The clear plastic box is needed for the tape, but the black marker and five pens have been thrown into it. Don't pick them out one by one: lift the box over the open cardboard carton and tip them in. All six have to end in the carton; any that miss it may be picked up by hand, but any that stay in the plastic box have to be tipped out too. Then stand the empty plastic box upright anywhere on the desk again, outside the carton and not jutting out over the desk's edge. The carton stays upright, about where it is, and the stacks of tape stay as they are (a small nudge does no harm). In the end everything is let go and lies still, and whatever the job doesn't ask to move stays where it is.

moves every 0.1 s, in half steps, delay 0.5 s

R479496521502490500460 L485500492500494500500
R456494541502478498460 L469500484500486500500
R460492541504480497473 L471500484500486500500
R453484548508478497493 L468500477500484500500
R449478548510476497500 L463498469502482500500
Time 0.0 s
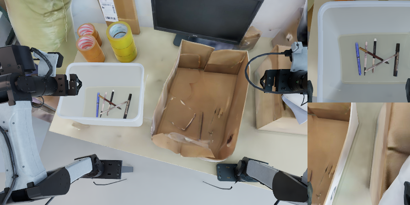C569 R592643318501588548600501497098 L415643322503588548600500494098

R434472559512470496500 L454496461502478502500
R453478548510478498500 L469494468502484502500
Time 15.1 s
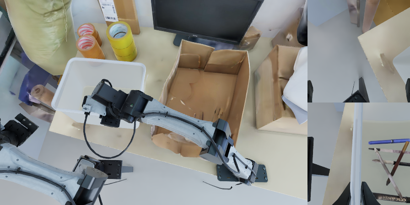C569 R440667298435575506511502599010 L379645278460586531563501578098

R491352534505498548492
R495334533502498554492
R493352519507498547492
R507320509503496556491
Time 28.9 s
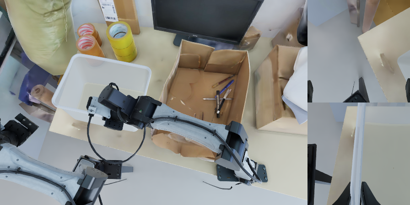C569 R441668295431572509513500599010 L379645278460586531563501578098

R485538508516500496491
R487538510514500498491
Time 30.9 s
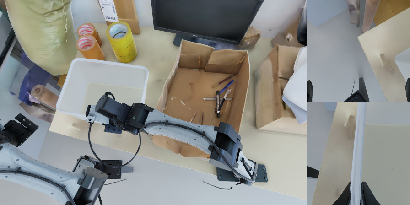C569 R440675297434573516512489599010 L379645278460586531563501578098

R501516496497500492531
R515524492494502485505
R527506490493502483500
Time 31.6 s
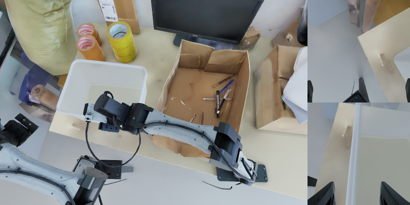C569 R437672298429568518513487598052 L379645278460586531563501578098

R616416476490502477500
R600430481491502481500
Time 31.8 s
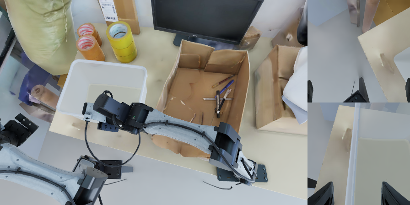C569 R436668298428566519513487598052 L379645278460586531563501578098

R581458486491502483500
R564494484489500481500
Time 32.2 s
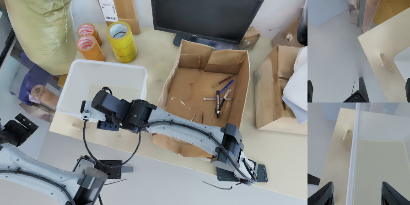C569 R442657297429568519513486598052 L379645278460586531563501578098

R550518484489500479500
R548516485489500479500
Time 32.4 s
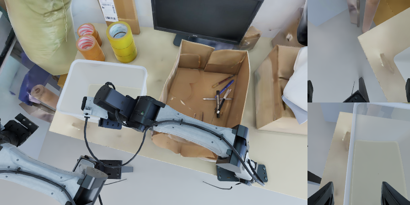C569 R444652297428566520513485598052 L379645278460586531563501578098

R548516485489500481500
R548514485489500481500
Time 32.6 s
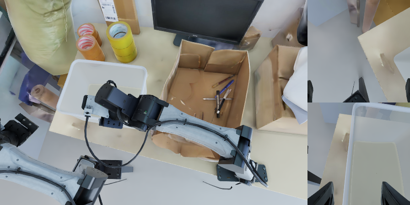C569 R445652297428567520513485598052 L379645278460586531563501578098

R548514485489500481500
R548514485489500481500
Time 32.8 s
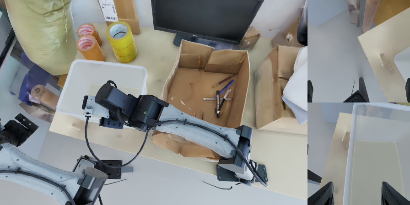C569 R445652297429568519513485598052 L379645278460586531563501578098

R548514485489500481500
R548514485489500481500
R547512487489500481500
R541512488491500483500
R532512487492500487500
R524512488494500489500
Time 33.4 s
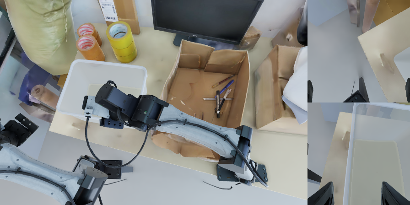C569 R445652297429568519513486598052 L379645278460586531563501578098

R524510488494500489500
R523512488494500489500
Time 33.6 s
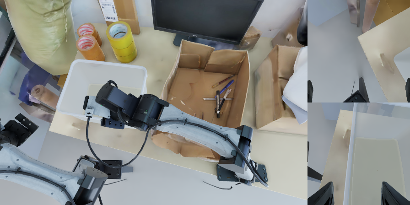C569 R447653296431570518512487598052 L379645278460586531563501578098

R523514488494500489500
R523514488494500489500
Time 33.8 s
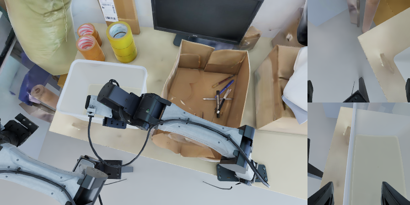C569 R448653296431570518512487598052 L379645278460586531563501578098

R523514488494500487500
R523514488494500489500
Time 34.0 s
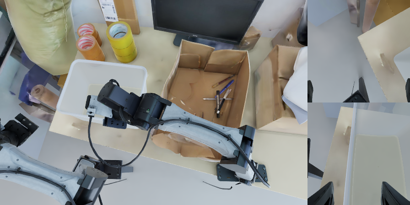C569 R448652296431570518512487598052 L379645278460586531563501578098

R523514488494500489500
R521512491494500489500
R521512489494500489500
R521512489494500489500
R521512491494500489500
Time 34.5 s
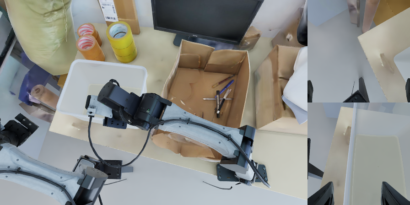C569 R448652296431570518512487598052 L379645278460586531563501578098

R521512491494500489500
R521512491494500489500
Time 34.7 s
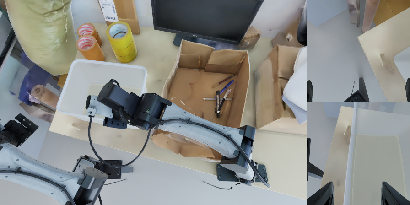C569 R448653296432571517512488598052 L379645278460586531563501578098

R521512491494500489500
R521510491494500489500
R519508491495500491500
R513506494497502492500
R512508496497502494500
R510506497
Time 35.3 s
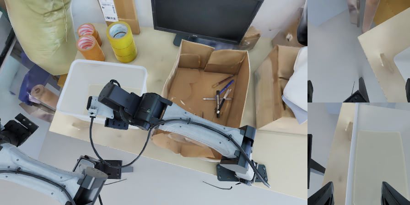C569 R450653295433573516512489599052 L379645278460586531563501578098

done
